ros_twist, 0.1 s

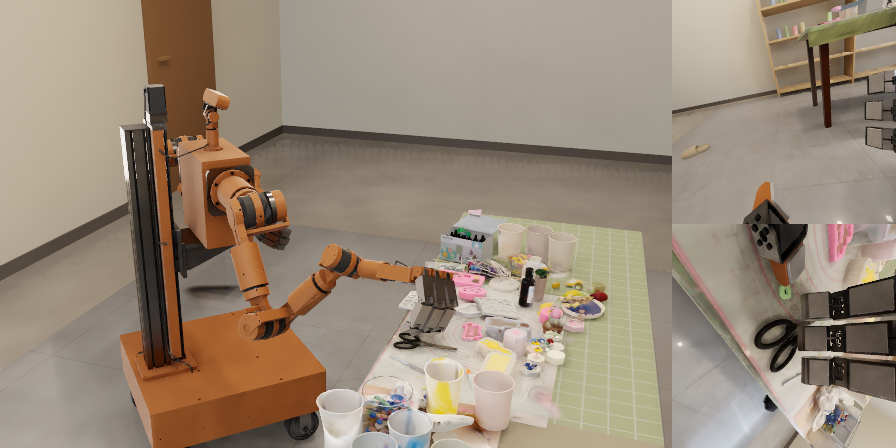R 265 -986 15, -16 -19 -97, 65 72 -25, 28, tips -132 -59 126, -127 -88 124, -105 -117 124, -83 -142 111. L 425 432 -218, 93 -2 -36, 10 -95 31, 121, tips -132 37 143, -216 178 107, -192 209 105, -162 233 94. Base. Camera -612 -2297 860, 40 85 -34, 90 -43 0

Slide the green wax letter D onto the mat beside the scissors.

right_twist: {linear: {x: -0.002, y: -0.012, z: 0.000}, angular: {x: 0.00, y: 0.00, z: 0.00}}
right_gripper: {position: 0.027}
right_thumb: {thumb_x: 0.000, thumb_y: 0.000, thumb_z: 0.000}
right_index: {index_x: 0.000, index_y: 0.000, index_z: 0.000}
right_middle: {middle_x: 0.000, middle_y: 0.000, middle_z: 0.000}
right_ring: {ring_x: 0.000, ring_y: 0.000, ring_z: 0.000}
left_twist: {linear: {x: 0.000, y: 0.000, z: 0.000}, angular: {x: 0.00, y: 0.00, z: 0.00}}
left_gripper: {position: 0.121}
left_thumb: {thumb_x: 0.000, thumb_y: 0.000, thumb_z: 0.000}
left_index: {index_x: 0.000, index_y: 0.000, index_z: 0.000}
left_middle: {middle_x: 0.000, middle_y: 0.000, middle_z: 0.000}
left_ring: {ring_x: 0.000, ring_y: 0.000, ring_z: 0.000}
cmd_vel: {linear: {x: 0.000, y: 0.000}, angular: {z: 0.00}}
